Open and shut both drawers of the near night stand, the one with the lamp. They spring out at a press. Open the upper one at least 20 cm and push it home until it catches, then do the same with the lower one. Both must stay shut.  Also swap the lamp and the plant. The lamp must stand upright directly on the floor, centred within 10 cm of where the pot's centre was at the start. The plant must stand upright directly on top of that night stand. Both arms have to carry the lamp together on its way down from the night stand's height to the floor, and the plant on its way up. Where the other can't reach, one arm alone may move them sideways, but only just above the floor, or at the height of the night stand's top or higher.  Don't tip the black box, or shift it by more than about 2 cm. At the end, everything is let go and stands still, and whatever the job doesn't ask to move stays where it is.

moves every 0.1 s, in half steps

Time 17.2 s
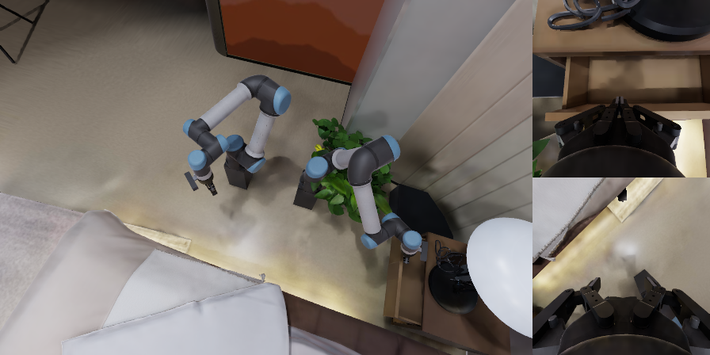C565 R429815383501600499447501585085 L688874306532594490468501405001

L425496522
L425496522
L427496522
L427496522
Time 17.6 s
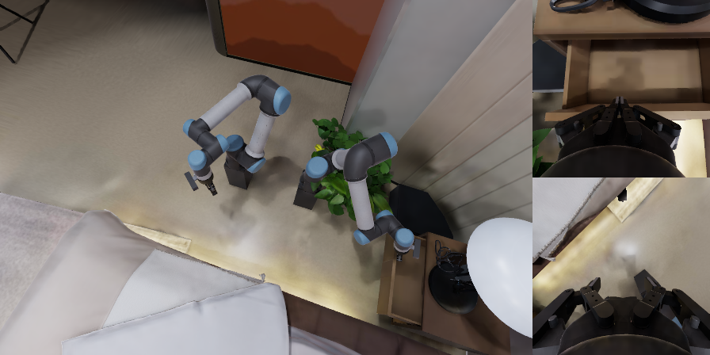C565 R429815383501600499447501585085 L680874309532594490468501405001

L427496522
L427496522
L425496522
L433496520
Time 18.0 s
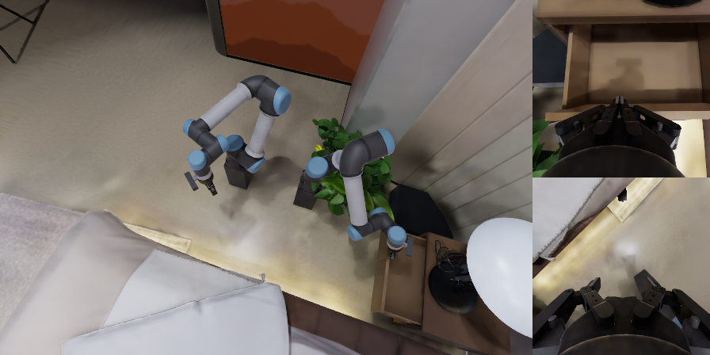C565 R429815383501600499447501585085 L672874312532594490468501405001

L443496517
L458496510
L472496505
L482496503
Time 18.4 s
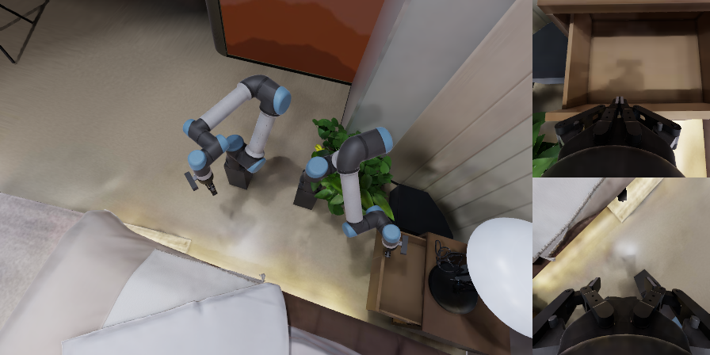C565 R429815383501600499447501585085 L667874314532594490468501405001

L490496501
L492496500
L494496500
L496496500
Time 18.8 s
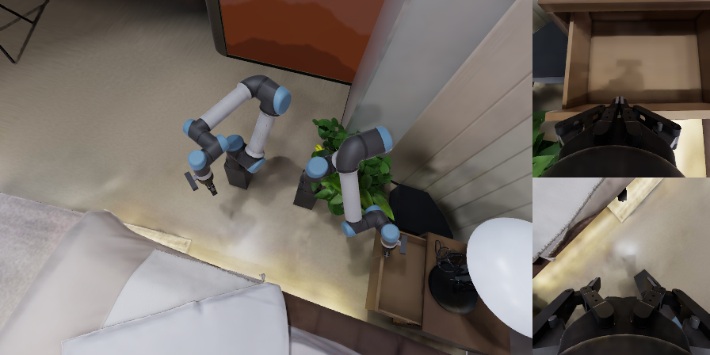C565 R429815383501600499447501585085 L666873314532594490468501405001

hold
hold
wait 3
L504486498498500494499
L506472498495500490499
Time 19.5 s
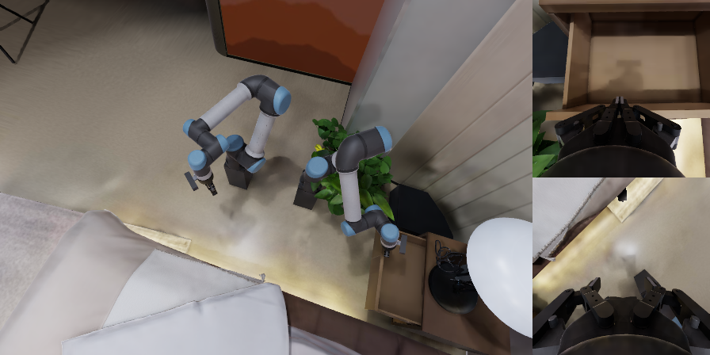C565 R429815383501600499447501585085 L666873314533594489468501405001

L492450502491500476499
L478434507488500465499
L435442521484498455499
L396456535481498447499
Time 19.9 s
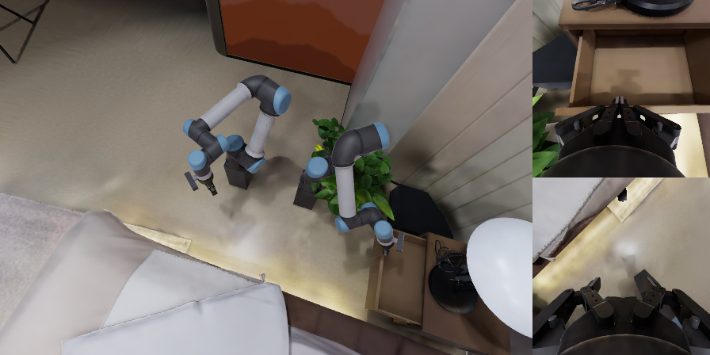C565 R429815383501600499447501585085 L663866314544589486468501405001

L392506538481500447499
L402550535481500449499
L437578523486500459499
L471590514488500469499
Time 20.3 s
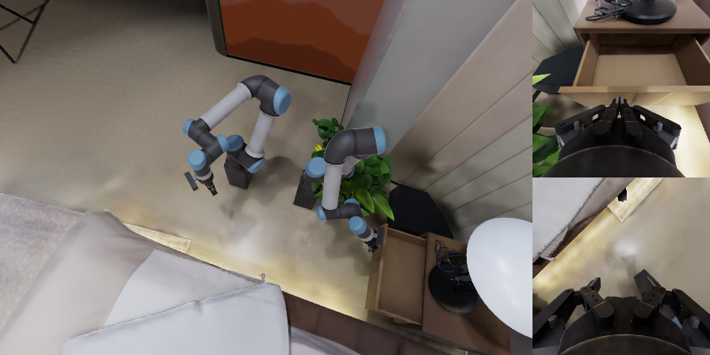C565 R429815383501600499447501585085 L651870318562576480468500405001

L498572504493500478499
L516550499495500488499
L526530495498500494499
L530518492
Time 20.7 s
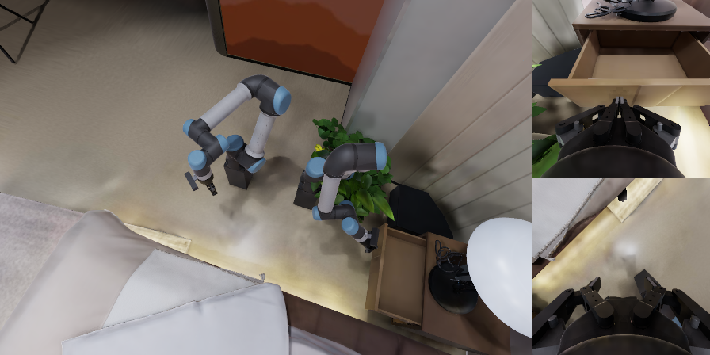C565 R429815383501600499447501585085 L652877318566571477468499405001

L540510490
L549506485
L561506481
L571504478
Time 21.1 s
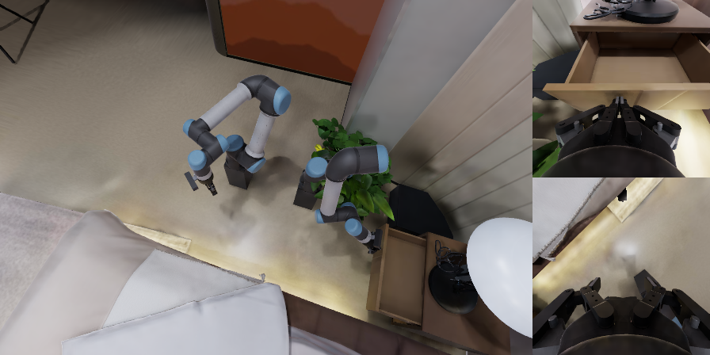C565 R429815383501600499447501585085 L657877316567571477468499405001

L589504471
L603504469
L612504464
L620504462
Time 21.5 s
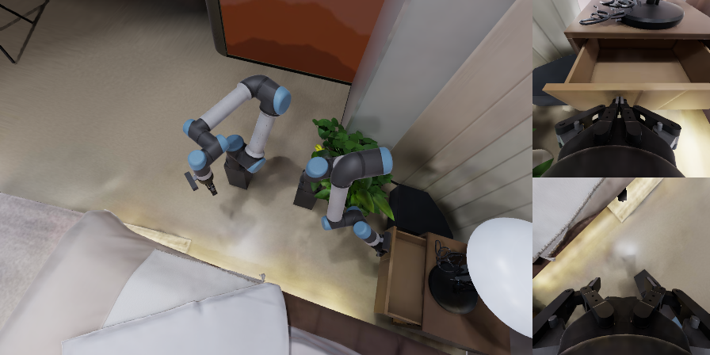C565 R429815383501600499447501585085 L668877313567571477468499405001

L624504461
L624504461
L626504461
L626504461
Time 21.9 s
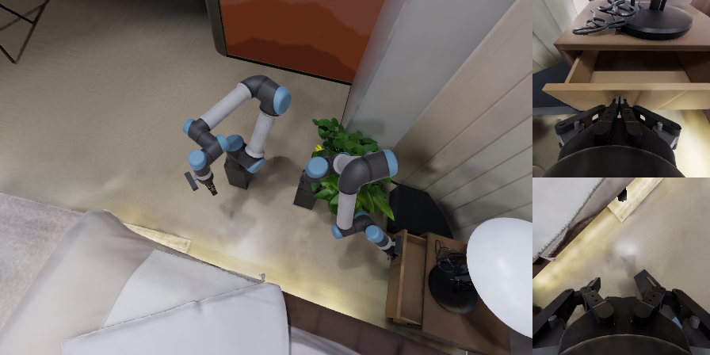C565 R429815383501600499447501585085 L682877308567571477468499405001

L620504464
L612504466
L603504469
L593506473
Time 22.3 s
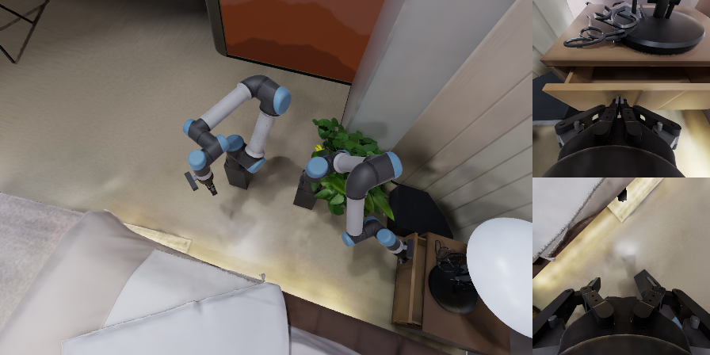C565 R429815383501600499447501585085 L695877303567571477468499405001

L583506476
L577506478
L561506485
L547506488
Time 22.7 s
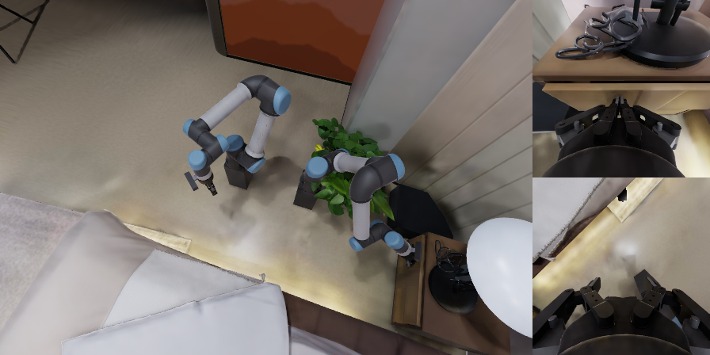C565 R429815383501600499447501585085 L704877300567571477468499405001

L534506492
L526506497
L520506497
L518506499
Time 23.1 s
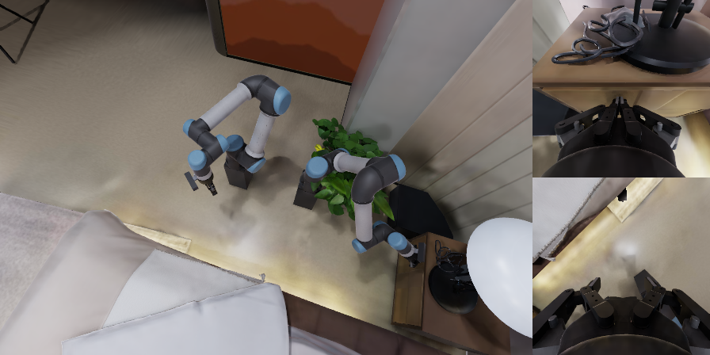C565 R429815383501600499447501585085 L707877299567571477468499405001

L518506499
L518506499
L516506499
L514506499
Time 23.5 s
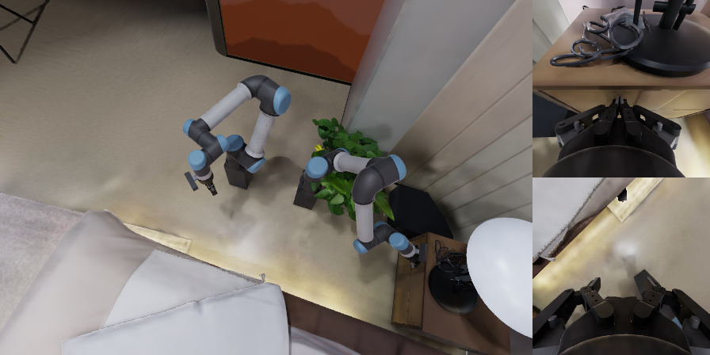C565 R429815383501600499447501585085 L708877299567571477468499405001

L512506499
L510506501
L508506502
L500500500
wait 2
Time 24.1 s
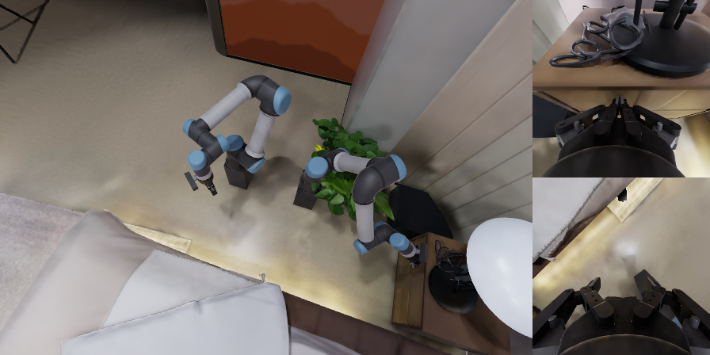C565 R429815383501600499447501585085 L708877299567571477468499405001

hold
L492500502
L486500505
L469500512
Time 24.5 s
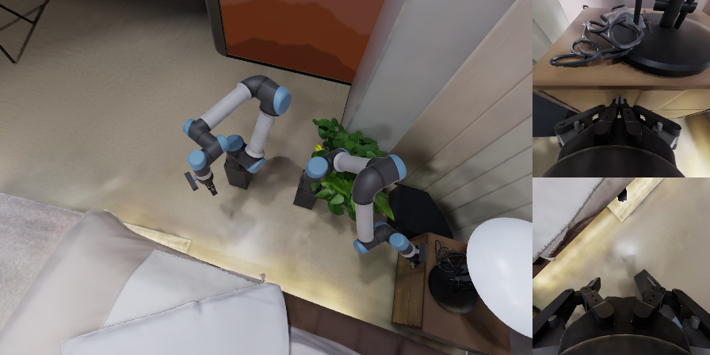C565 R429815383501600499447501585085 L708877299566571478469500405001

L453500516
L437504523
L427506526
L431542526
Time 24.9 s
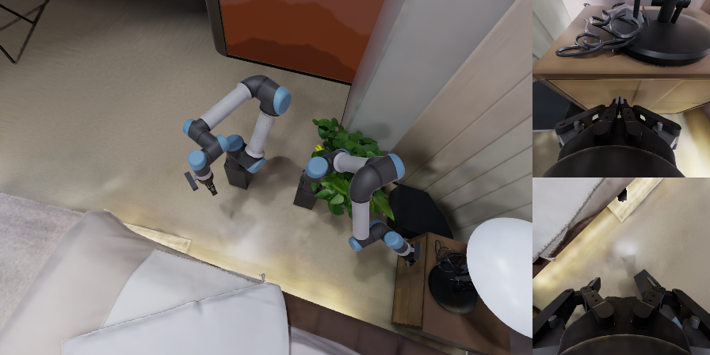C565 R429815383501600499447501585085 L701878301567571478469500405001

L439578521
L457620516
L473654511
L484676507
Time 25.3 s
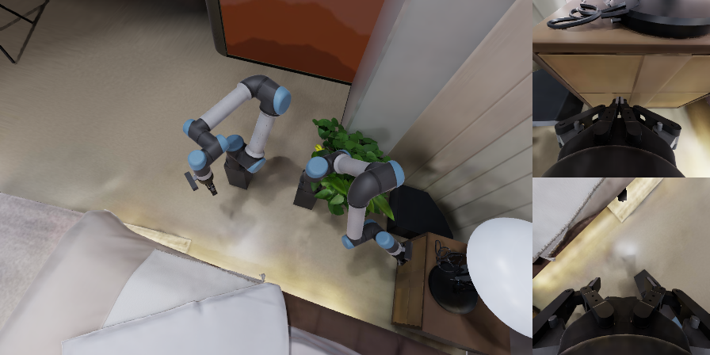C565 R429815383501600499447501585085 L696889303567571477469499405001

L492688506
L494666504
L496642504
L498598502
